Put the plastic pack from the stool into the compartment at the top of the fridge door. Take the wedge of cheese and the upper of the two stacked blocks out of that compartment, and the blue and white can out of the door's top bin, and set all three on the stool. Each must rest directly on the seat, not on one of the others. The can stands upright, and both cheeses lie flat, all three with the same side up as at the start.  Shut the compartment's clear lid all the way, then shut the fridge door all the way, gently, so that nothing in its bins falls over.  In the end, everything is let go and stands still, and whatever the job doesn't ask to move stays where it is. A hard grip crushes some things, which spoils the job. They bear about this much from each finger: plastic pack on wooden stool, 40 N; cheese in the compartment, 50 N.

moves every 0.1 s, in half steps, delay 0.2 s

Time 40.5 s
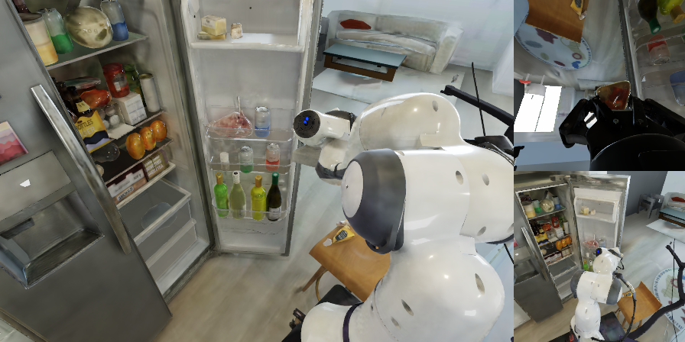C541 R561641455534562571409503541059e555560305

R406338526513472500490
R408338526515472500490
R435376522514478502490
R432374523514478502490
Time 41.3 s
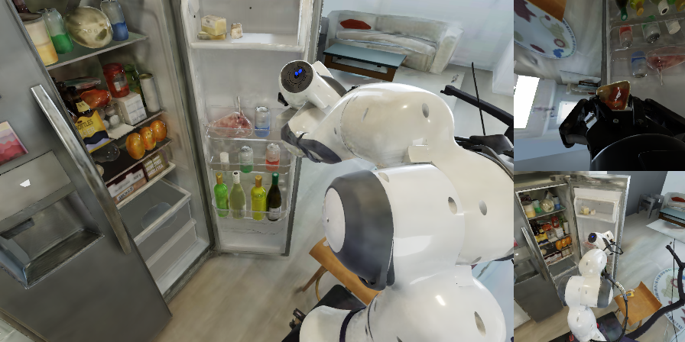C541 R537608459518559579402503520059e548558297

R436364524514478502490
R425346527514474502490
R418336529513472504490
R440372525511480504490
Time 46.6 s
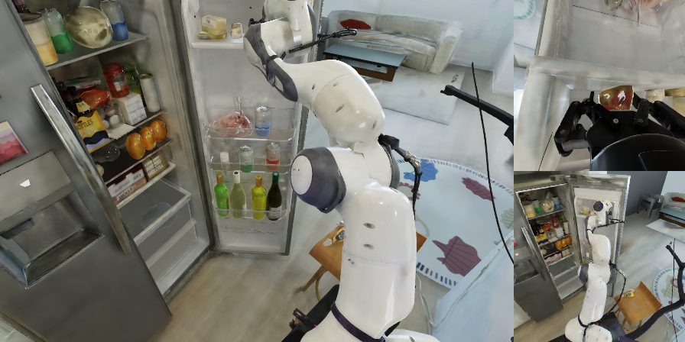C541 R510567505490551586401502487084e544587345

R502452413501496502500
R500452399501494502500
R498456393499494502500
R487460391502490501500
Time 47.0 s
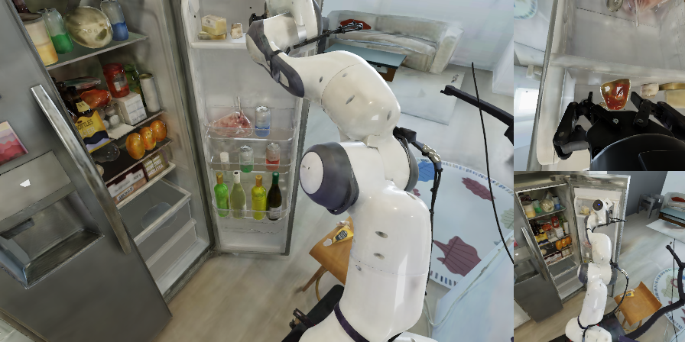C541 R512562498490550586401502488087e548580338

R477464392504484501500
R451474414511474499500
R434482436515466498500
R417490458520460498500
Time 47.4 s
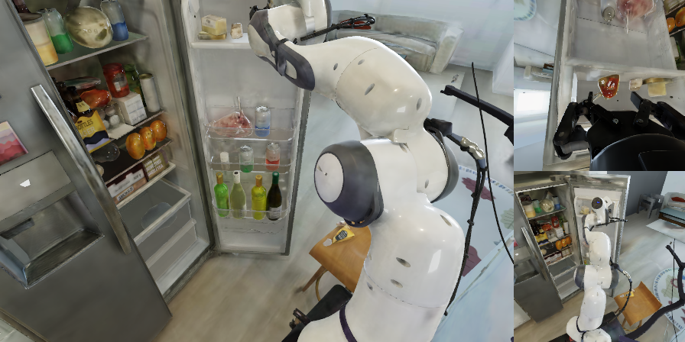C541 R511556485486550586401500484087e551569325

R410492474523456499500
R407488484525456501500
R409482489527456502500
R408474493528456504500
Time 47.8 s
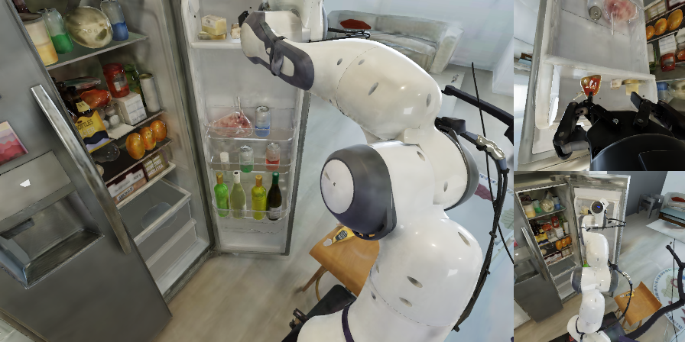C541 R500556479471545584406502466087e551565318

R409470497529456507500
R412468513530460511500
R421466524529466513500
R445462529523476513500
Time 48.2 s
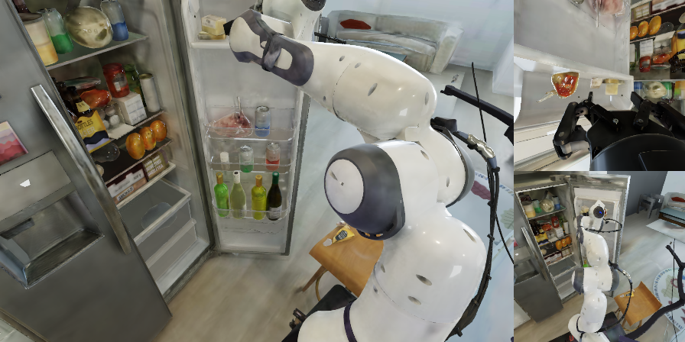C541 R486558476453538579416506447087e552566320

R464456541521484515500
R479450548521490515500
R482448551521494515500
R483452549519496512500
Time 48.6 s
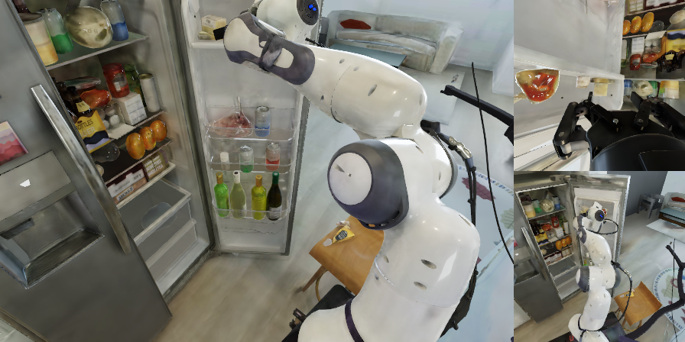C541 R477559478443533575422507438087e553570326

R488454545517498512500
R496456539516498509500
R501458536514500509500
R503458537515502507500
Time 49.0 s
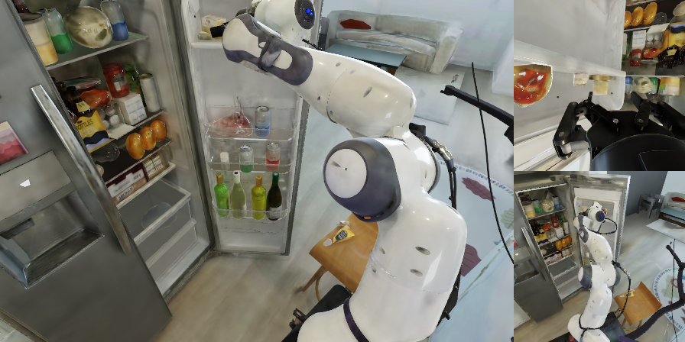C541 R473558482440528575423507436087e553574332

R503460537515502507500
R501462538514502509500
R502464534512502508500
R506464529512502508500
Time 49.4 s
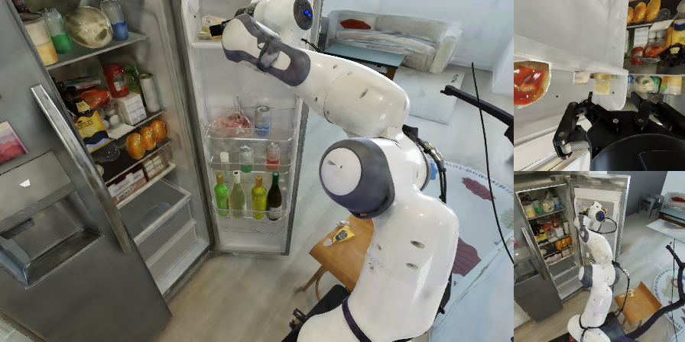C541 R472558485439527575424507436087e552576334

R507464523510502507500
R511464520511502505500
R511464518511502505500
R509466517511502505500
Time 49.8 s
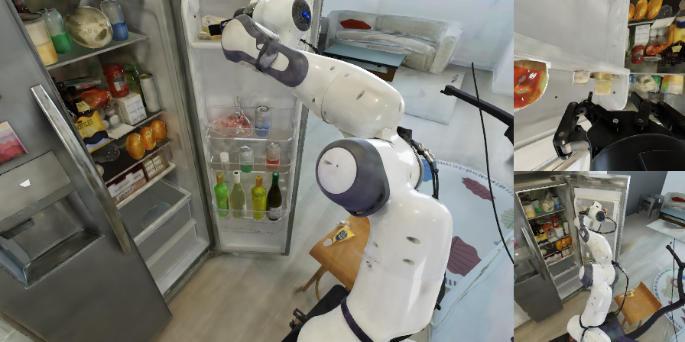C541 R471558486439525575424507436087e551578336

R508472515509502505500
R505482512508502502500
R504490507
R501494502
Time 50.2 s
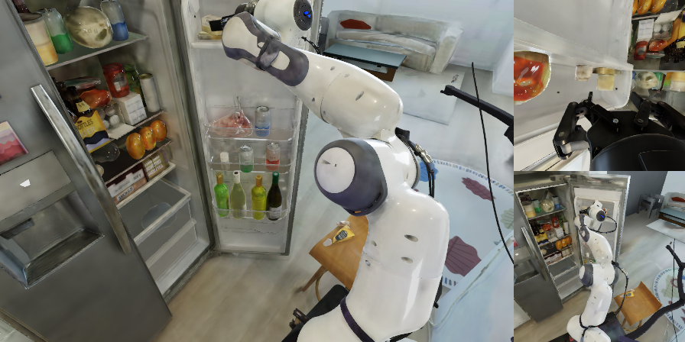C541 R472554488439522576423508437087e550579338

hold
hold
hold
hold
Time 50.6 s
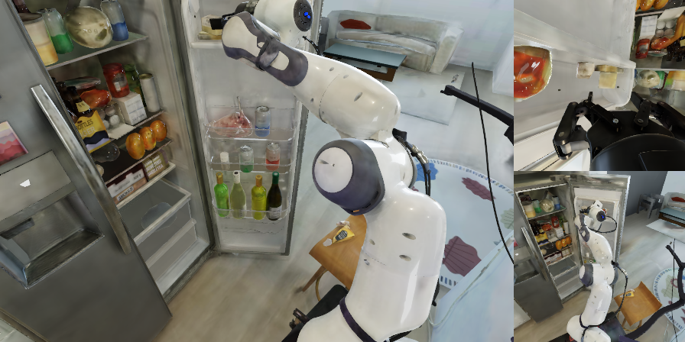C541 R473553489439520577423508437087e550580339

hold
R491514510499500502500
R481524521503498505500
R470528535502498507500
R466526542503498505500
R471518539
R476508537
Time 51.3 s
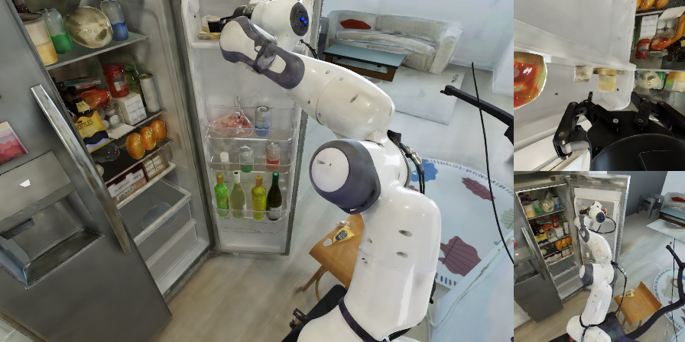C541 R470556491439519577423508437087e548582341

R482502530
R487500527
R491502522
R492504520494500505500
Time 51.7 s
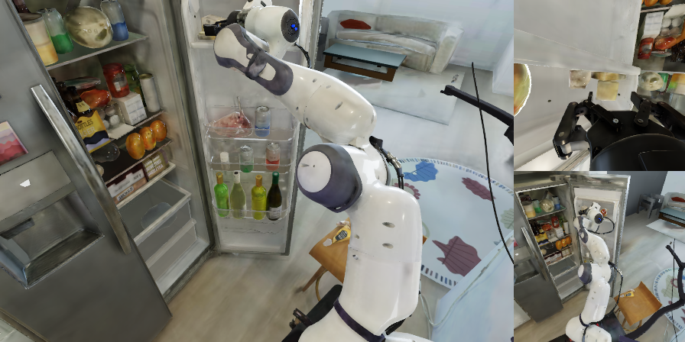C541 R466558496439517577423510437087e543588346

R492506519494500505500
R492506519493500504500
R493508517493498502500
R498506514493498502500
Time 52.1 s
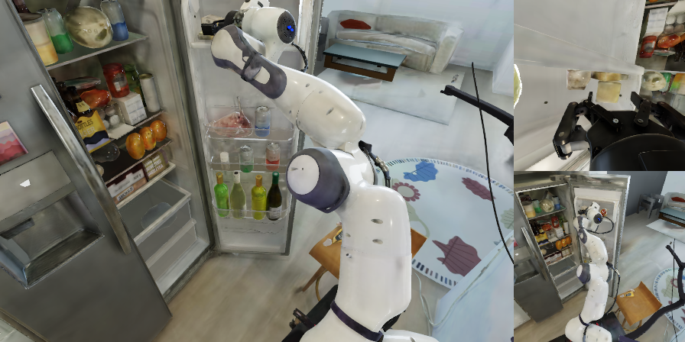C541 R464558498439516578423510437087e539592348

R501506509493500504500
R506506508493500504500
R507508504493500502500
R505508504493500502500
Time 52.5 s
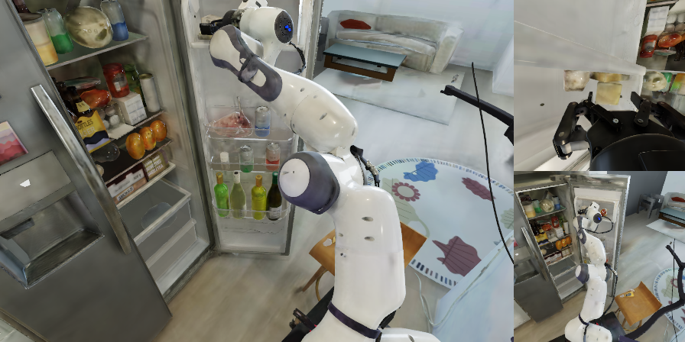C541 R463558499439515577423510437087e536596350

R505508504493500502500
R504508501493500502500
R504504501
hold
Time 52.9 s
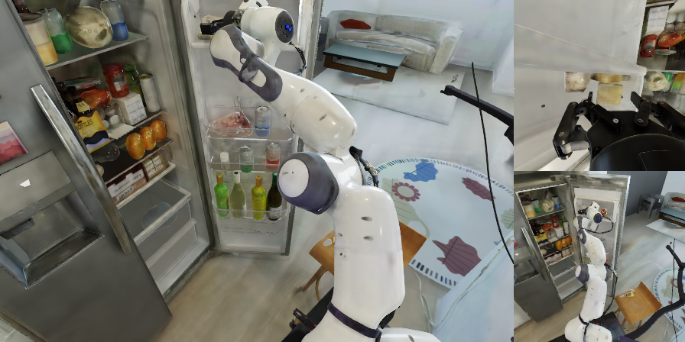C541 R463559500439516577423508437087e536596350

hold
hold
hold
hold
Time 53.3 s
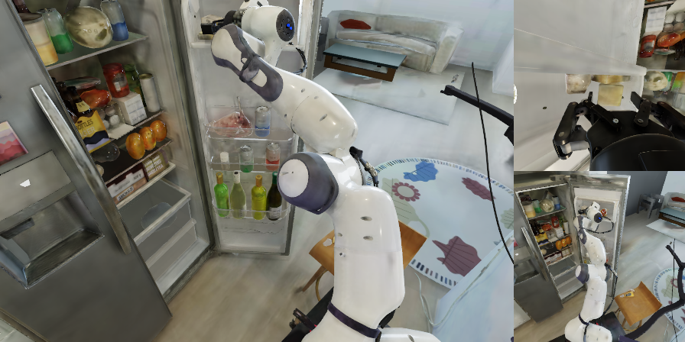C541 R463559500438517577423507437087e536597350

R500502500500500500460
R500502500500500500460
R500500500500500500460
R500500500501500498460
R500500500501500498460
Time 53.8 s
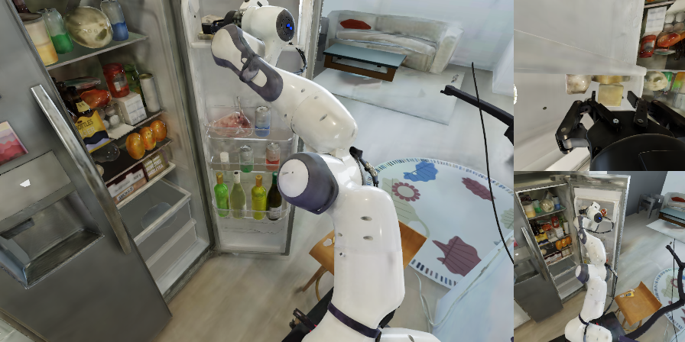C541 R463559500438517577423507437071e536597350

R498500499500498500460
R498500499500498500460
R498500499500498500460
R498500499500498500460
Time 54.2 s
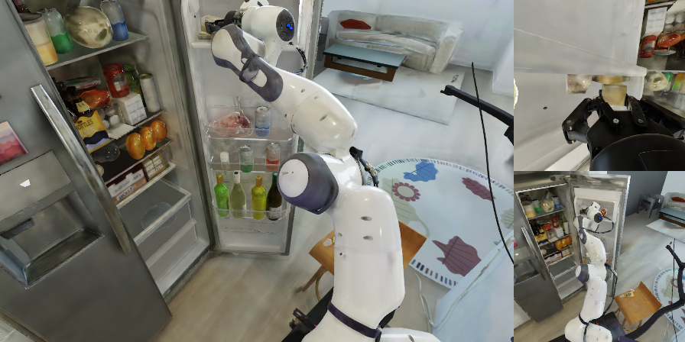C541 R464559500439517577423507437046e536597350

R498500499500500500460
hold
hold
hold
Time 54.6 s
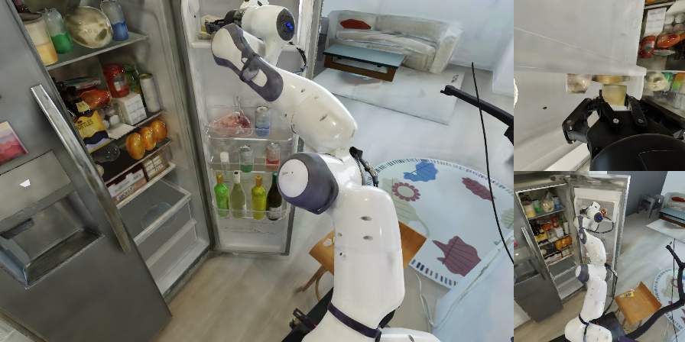C541 R463559500438518577423507437045e536597350

hold
R502490492
R509480486
R512474481
R513470477
R513474477
R510480480
R507488483
R505492485
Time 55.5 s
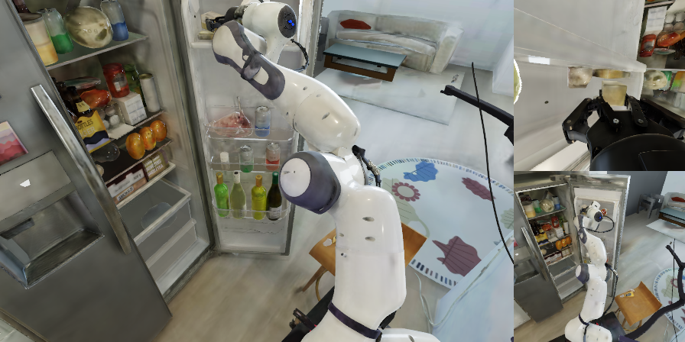C541 R464557499439517577423508437045e537595350

R504492487
R506490487
R504494489
R497504491
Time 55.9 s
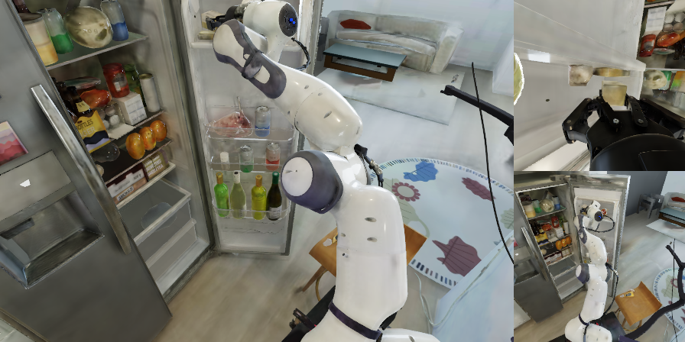C541 R465555498439517577423508437045e538594349

R489516495
R486518498
R489514501
R495506503
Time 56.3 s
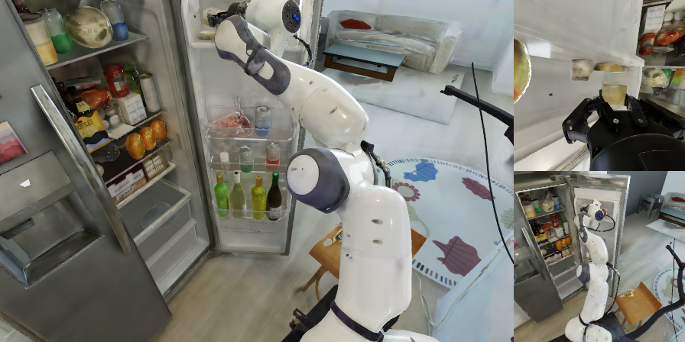C541 R466554497439517577423507437045e540591348

hold
R503494503
R503494503
R503496503
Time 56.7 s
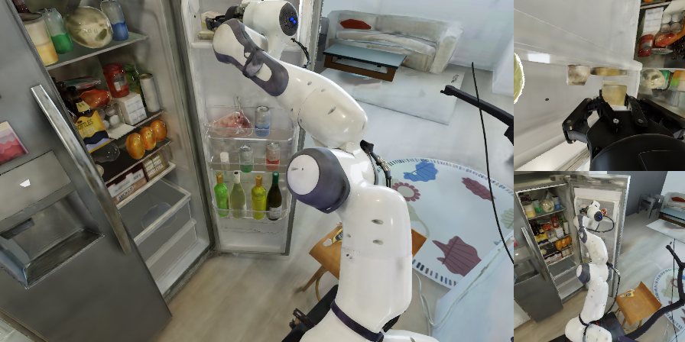C541 R465556497439518577423507437045e540591348

R501496502
R501496502
hold
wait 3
R498502501
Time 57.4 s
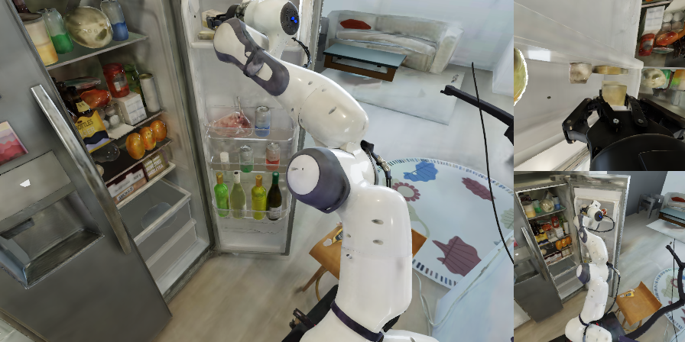C541 R466555497439517577423507437045e540591347

R496504484497504497490
R495504467494510494490
R494504439486518490490
R496504417482526484490
R503506401479532481490
R515512391477536480490
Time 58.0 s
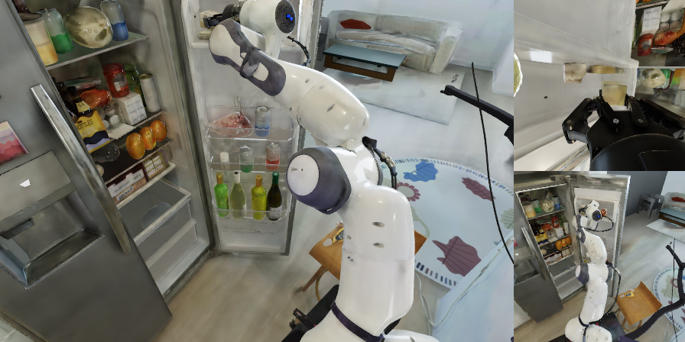C541 R463554493441520578421505439045e540587344

R525522391474538482490
R536532390472540481490
R551550396474542484490
R562562402475542486490
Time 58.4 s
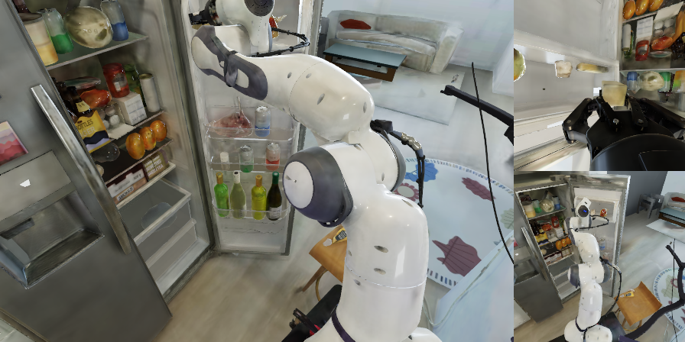C541 R459552480454531583413505450045e538574330

R575582420480538490490
R583594435484534491490
R585600449488530492490
R584604457490528493490
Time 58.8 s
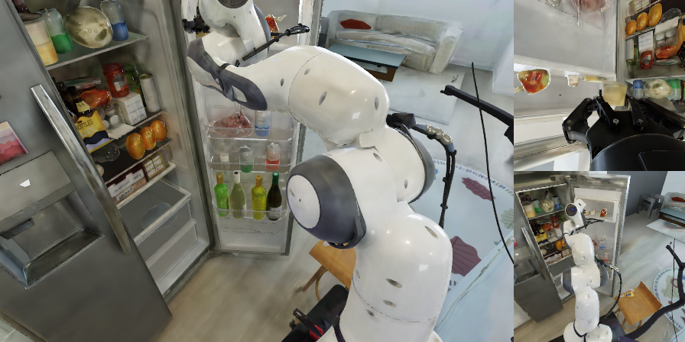C541 R463557468471542586406505466045e539566317

R581600460494526494490
R576596463497522495490
R572592464499520496490
R570590463499518496490
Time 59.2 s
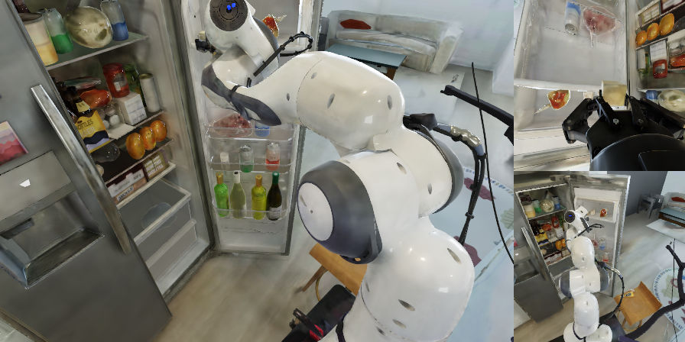C541 R474570465485546587402505480045e542562310

R567586464499518498490
R567586464501516498490
R567584466501516498490
R567584466501516498490
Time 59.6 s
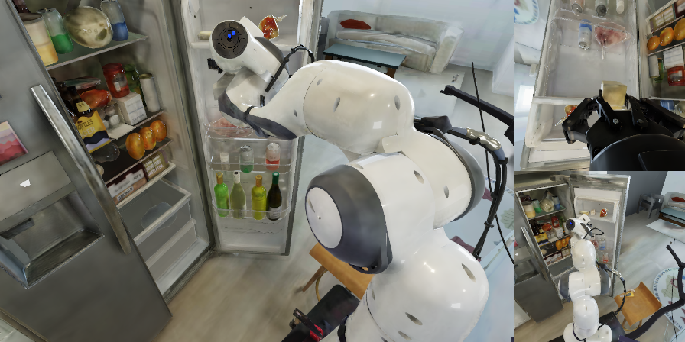C541 R484582463495547588401506491045e544561306

R567584466501516498490
R567584466501516498490
R566582468501516496490
R569582467501518496490
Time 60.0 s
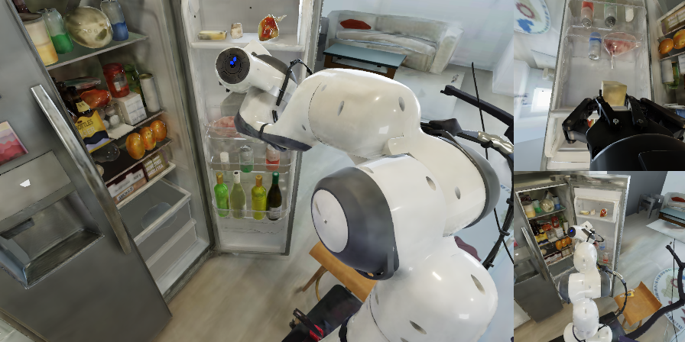C541 R493594462504548588400506501045e545560304

R571582467499518496490
R571580467499520496490
R571578465499520496490
R571576465501520496490
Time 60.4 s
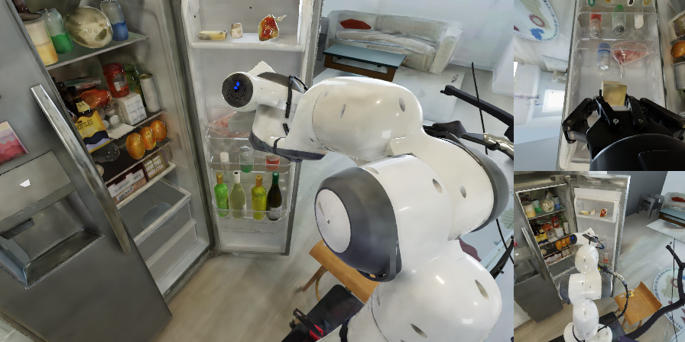C541 R501606460511548587401505510045e546560303

R571574465501520496490
R573576466502520494490
R573576466502520494490
R571574467502520494490
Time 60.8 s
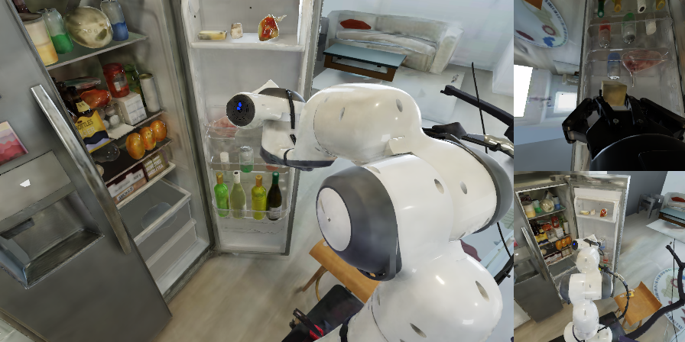C541 R510618458520548585402505520045e547560303

R571574467502518494490
R570576469502518494490
R568576471502518494490
R567580473502518494490
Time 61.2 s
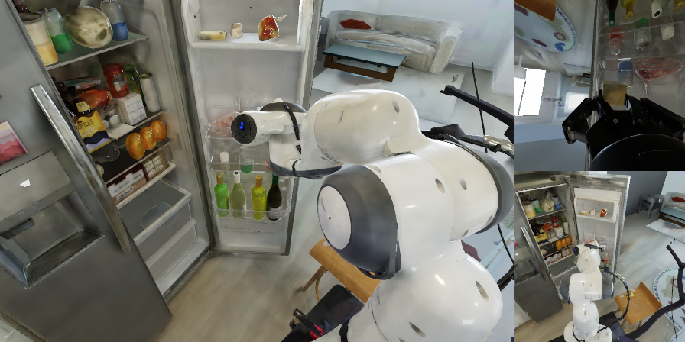C541 R520629455529548583405505530045e547560303

R566580474502518494490
R566580476502518494490
R566580476502518494490
R566578476502518494490
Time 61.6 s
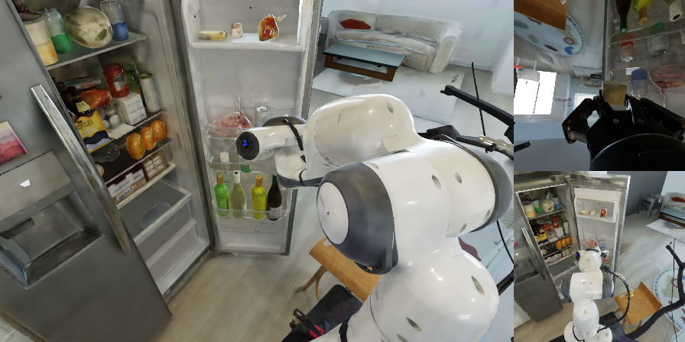C541 R529640452537547580408506540045e547560305

R564576476502518492490
R564576476504516493490
R564576476504516493490
R564576476504516493490
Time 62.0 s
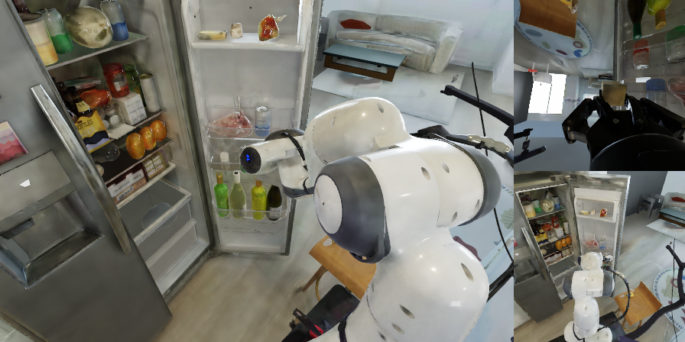C541 R538652450546546576413506549045e547561309

R565576474502516492490
R565576474502516492490
R564574476504516493490
R564576476504516493490
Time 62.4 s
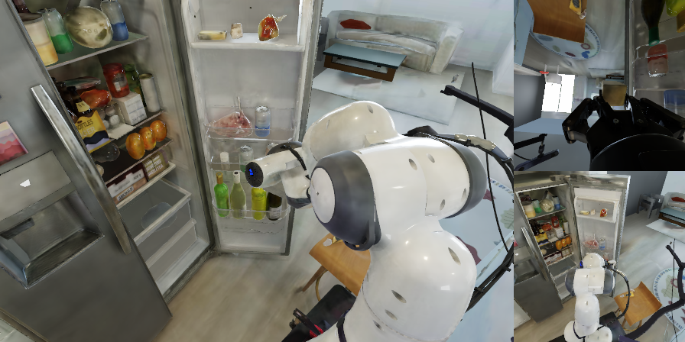C541 R548663447554545571419507558045e547563314

R564576476504516493490e486520540
R562574475504516493490e486522540
R560572475505514491490
R558572474505514489490
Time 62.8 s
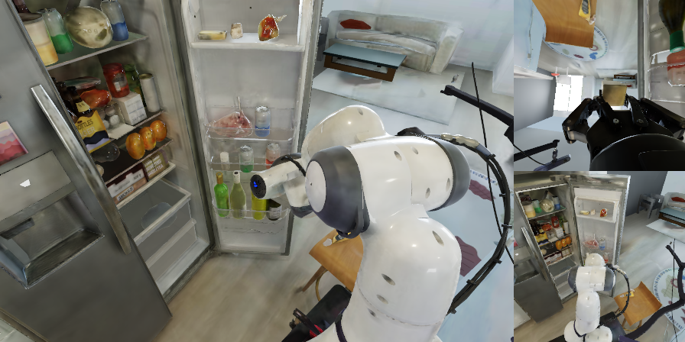C541 R557675444562543566425506566045e546566320

R556572473503514490490
R558572474503514490490
R557572478503514490490
R556570480505514491490
